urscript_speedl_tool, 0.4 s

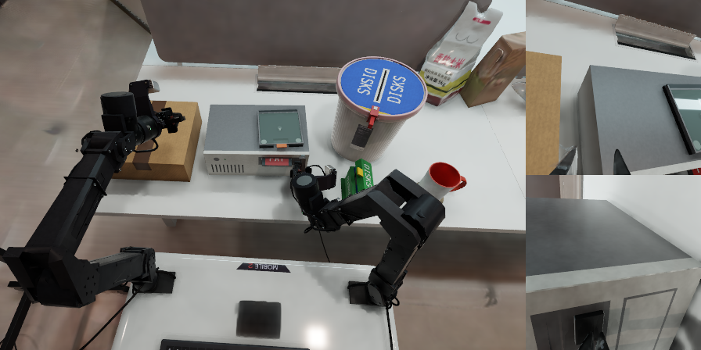R 113 786 532, -8 35 93, 3 94 -35, 0. L -228 599 564, 36 50 79, 91 -36 -19, 23. Camera 864, 1 84 54, 100 -1 0

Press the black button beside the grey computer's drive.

speedl(in_tool([-0.007, 0.022, -0.072, 0.08, 0.05, 0.00]), a=5) # right
rq_move(255) # right
speedl(in_tool([0.000, 0.000, 0.000, 0.00, 0.00, 0.00]), a=5) # left
rq_move(185) # left
